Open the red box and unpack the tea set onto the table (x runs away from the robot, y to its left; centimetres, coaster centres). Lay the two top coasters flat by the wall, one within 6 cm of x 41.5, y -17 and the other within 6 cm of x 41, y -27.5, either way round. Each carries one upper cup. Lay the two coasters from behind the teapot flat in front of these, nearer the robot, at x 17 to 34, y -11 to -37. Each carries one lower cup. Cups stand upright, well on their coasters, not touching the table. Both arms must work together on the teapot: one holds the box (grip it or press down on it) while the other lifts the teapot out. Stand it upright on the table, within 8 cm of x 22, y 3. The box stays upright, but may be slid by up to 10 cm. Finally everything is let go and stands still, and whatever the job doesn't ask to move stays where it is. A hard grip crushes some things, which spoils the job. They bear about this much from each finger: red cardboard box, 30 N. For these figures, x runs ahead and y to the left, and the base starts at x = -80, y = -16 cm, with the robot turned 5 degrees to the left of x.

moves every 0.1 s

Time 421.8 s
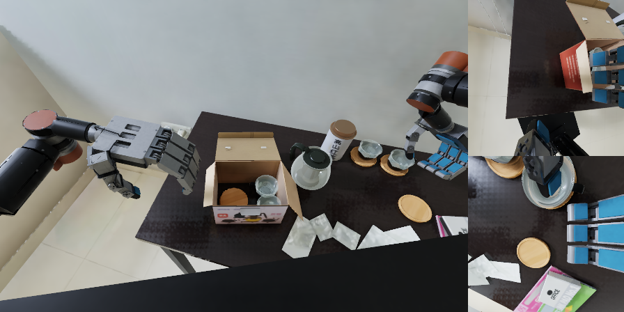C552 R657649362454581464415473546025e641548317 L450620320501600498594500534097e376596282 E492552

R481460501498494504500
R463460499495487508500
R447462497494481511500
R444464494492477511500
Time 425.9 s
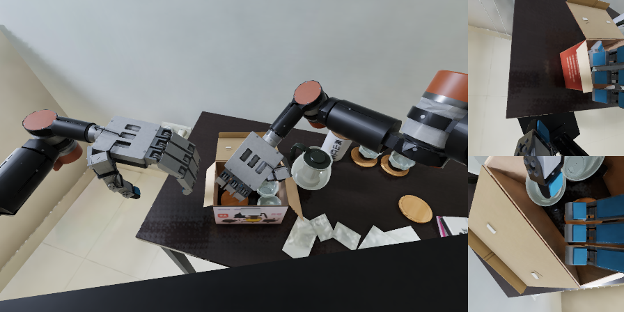C552 R517645339509582556595476519017e589575317 L450620320501600498594500534097e376596282 E492552

R500528499
R499526499
R500525499
R500519499
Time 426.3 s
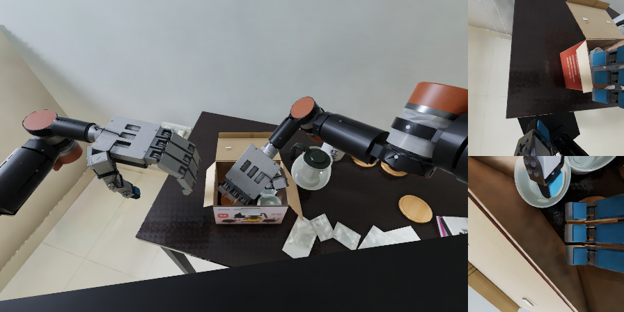C552 R517656339509582556595476519017e583578314 L450620320501600498594500534097e376596282 E492552

R499513498
R499510499500500500493
R500509499500500500493
R500505499
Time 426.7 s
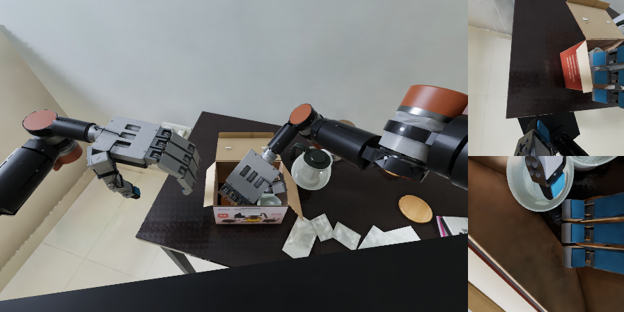C552 R517660339509582557595476519009e579578312 L450620320501600498594500534097e376596282 E492552

R499501500
R499499501499500500490e507504504
R500499500499500500490e509506504
R499492501
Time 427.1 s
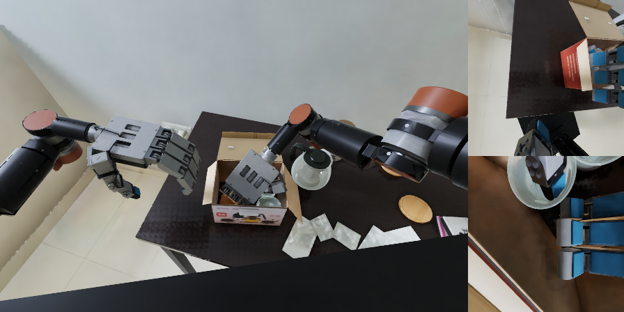C552 R517659338509582556595476520000e581579313 L450620320501600498594500534097e376596282 E492552

R499484501
R501474502e527511509
R503469502e524505509
R501465504
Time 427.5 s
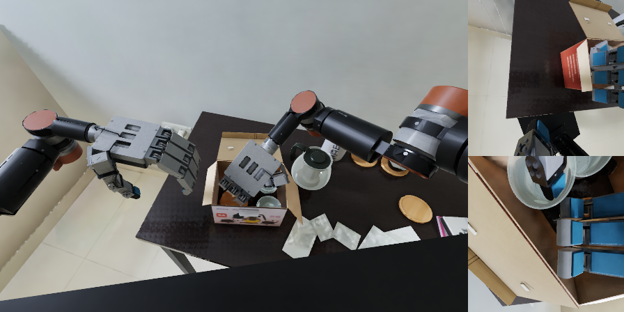C552 R517648338509583555595476520000e587579315 L450620320501600498594500534097e376596282 E492552

R501465504
R501465505
R501464505
R501464504
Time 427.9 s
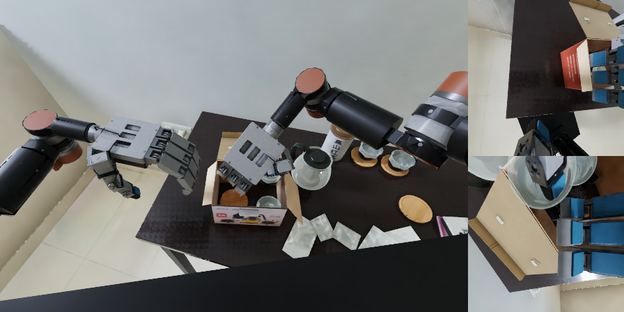C552 R517633338509583555595476520000e590574318 L450620320501600498594500534097e376596282 E492552

R501464504
R501479505
R501494505
R502498504
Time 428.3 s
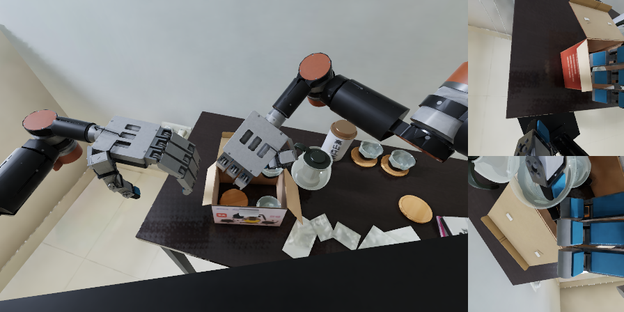C552 R517626338509583555595476520000e591571319 L450620320501600498594500534097e376596282 E492552

R501498504
R501499504
R501499503
R501499502
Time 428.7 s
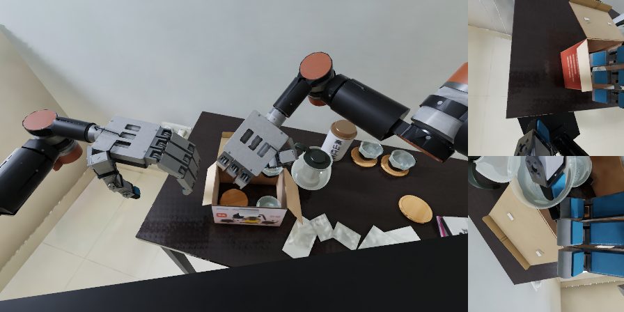C552 R517626338509583556595476520000e591571319 L450620320501600498594500534097e376596282 E492552

hold
hold
hold
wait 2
R507481501500504500500
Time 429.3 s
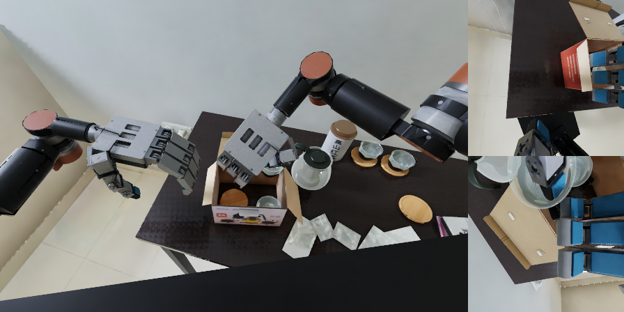C552 R517624339510583555595476518000e594571319 L450620320501600498594500534097e376596282 E492552

R514463503499508499500
R534464509499518498500
R551467511499529497500
R561480512499532496500
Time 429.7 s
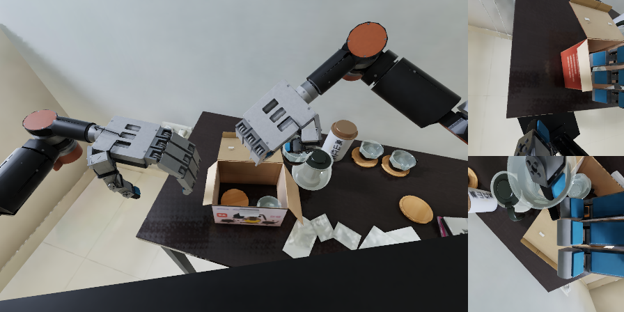C552 R534609341531583545595472485000e616568322 L450620320501600498594500534097e376596282 E492552

R565488512500534496500
R567495510500535496500e578481484
R567499509501535495500e572475476
R569503507501535495500
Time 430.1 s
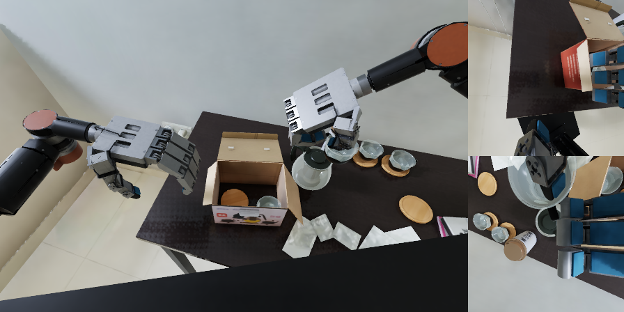C552 R563607345555581519571466438000e648561314 L450620320501600498594500534097e376596282 E492552

R567505505502535496500
R567508503502535495500
R566511501502534496500
R565514499503534497500e536473458
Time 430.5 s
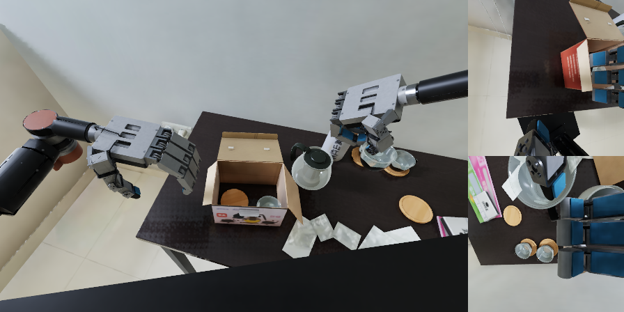C552 R592612345561578486525464410000e669552298 L450620320501600498594500534097e376596282 E492552

R565516496503533496500e529474459
R564517495503532496500
R562519493503532498500
R560523490503532499500
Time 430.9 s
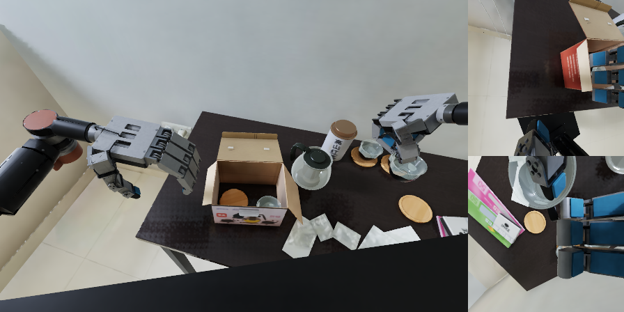C552 R619620342549577459475468409000e679546282 L450620320501600498594500534097e376596282 E492552

R559526488503531499500
R558528488504529499500
R555531487504528500500
R552537486503525500500
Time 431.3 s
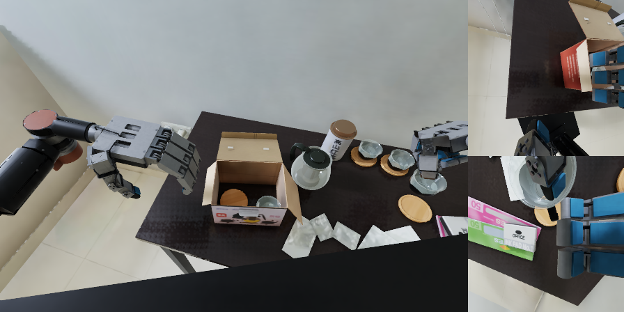C552 R641632337528580446440471426000e681538274 L450620320501600498594500534097e376596282 E492552

R547542485502523501500
R533545486500516501500
R519544490500509500500
R509535494499504500500
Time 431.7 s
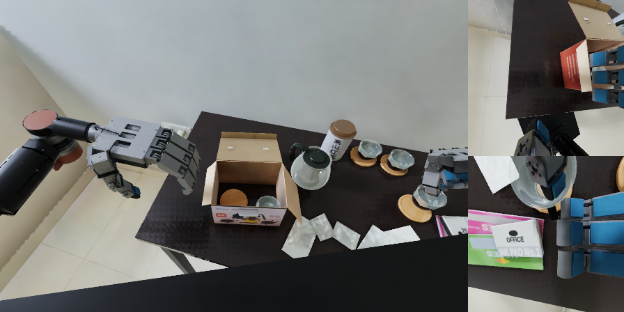C552 R656652332511582444422472443000e681544278 L450620320501600498594500534097e376596282 E492552

R502527496
R501517498e492503518
R500510499e493500514
R500503501500499499514
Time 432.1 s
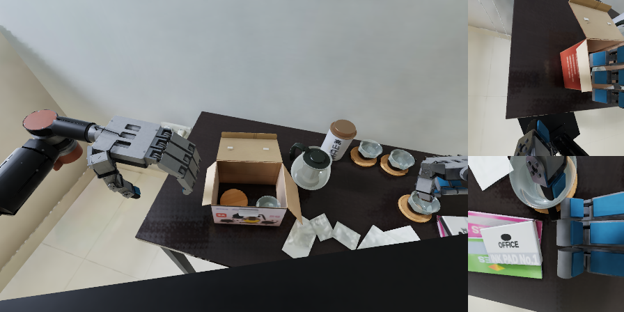C552 R656659332511582443422471444002e678546284 L450620320501600498594500534097e376596282 E492552

R500500499500500500513
R500498500500500500521
R500497500500500500515
R500499500500500500507
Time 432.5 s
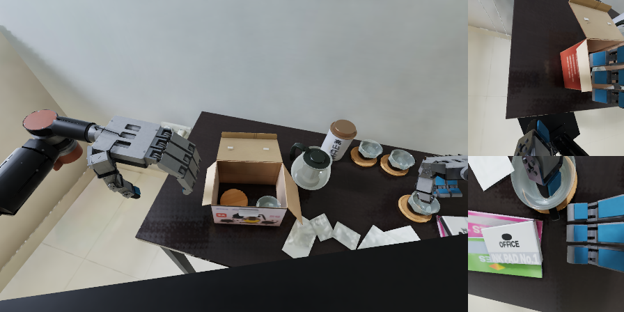C552 R656658332511582443422471444024e678546284 L450620320501600498594500534097e376596282 E492552

Re497497504
Re497497504
hold
hold
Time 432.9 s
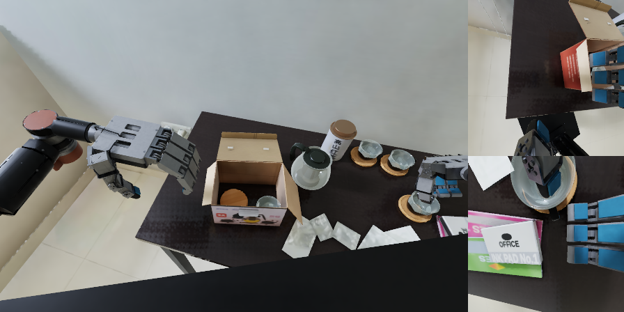C552 R656658332511581443422471444025e678545285 L450620320501600498594500534097e376596282 E492552

hold
hold
hold
hold
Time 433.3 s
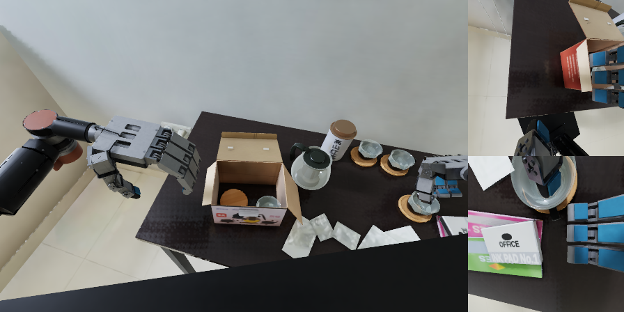C552 R656658332511581443422471444025e678545285 L450620320501600498594500534097e376596282 E492552

R500483500
R500467499
R493462513502497502500
R487462523503494504500
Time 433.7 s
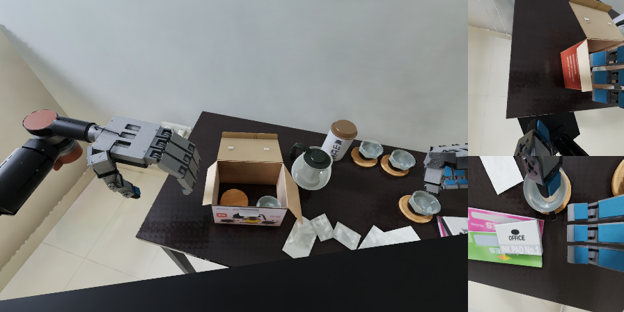C552 R654645334513582444425470440025e680539278 L450620320501600498594500534097e376596282 E492552

R474464535504489507500
R463466546505485509500e491480507
R455471542504483509500e486480516
R450474537504481509500
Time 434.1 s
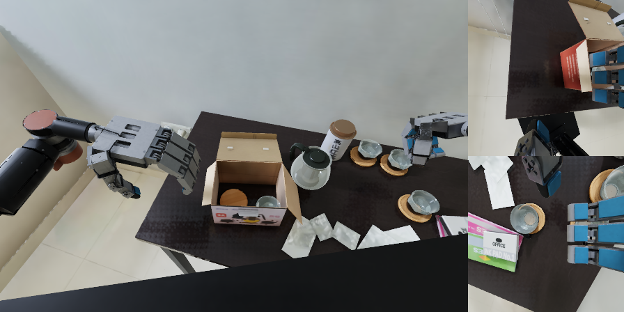C552 R637632352514586452447465423025e677532280 L450620320501600498594500534097e376596282 E492552

R444477529504481510500
R440479523503480510500
R438482514502479510500
R438483508503479509500
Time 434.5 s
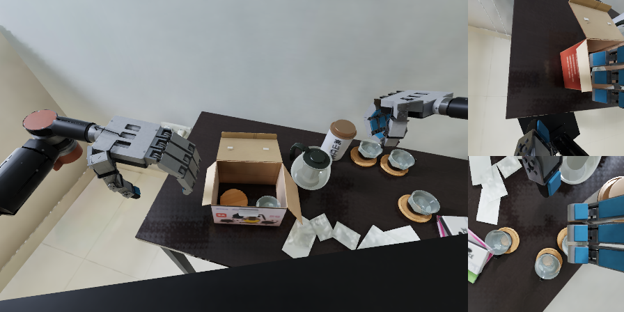C552 R609622360514591461480464409026e668526289 L450620320501600498594500534097e376596282 E492552

R436485500503478508500
R435487494502477508500
R435490489502477509500
R436492484502477508500
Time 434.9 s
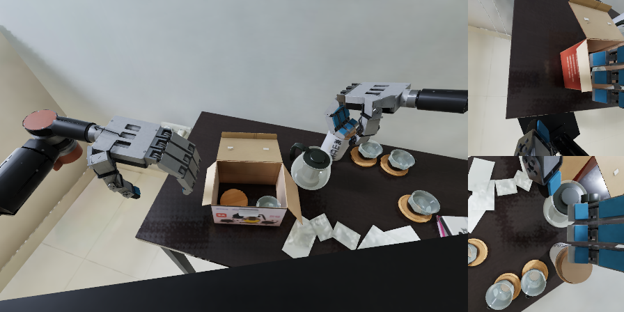C552 R580617357513594469519467407026e657524299 L450620320501600498594500534097e376596282 E492552

R436492479502475507500
R437494475503474507500
R438498471503474506500
R439501469503473505500
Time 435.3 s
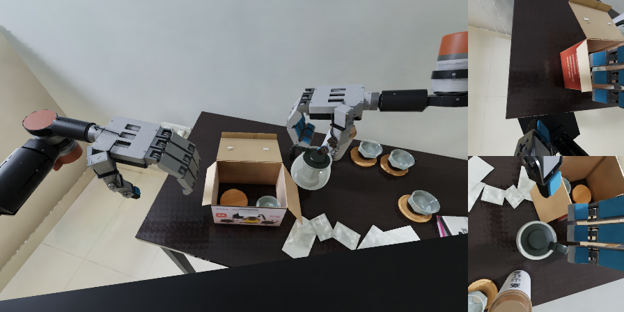C552 R552614346514597480557475422026e643527310 L450620320501600498594500534097e376596282 E492552

R440504467503471504500
R442507466504471503500
R443515466505470502500
R444522466505469500500
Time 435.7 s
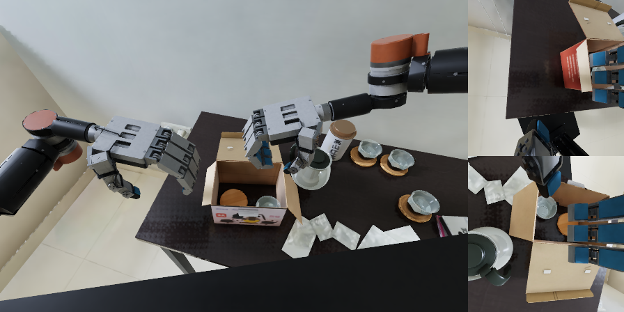C552 R526619332516598493587482455026e620534319 L450620320501600498594500534097e376596282 E492552

R459531475504477499500e440526509
R474538484503485499500
R488523492501493499500
R497505497
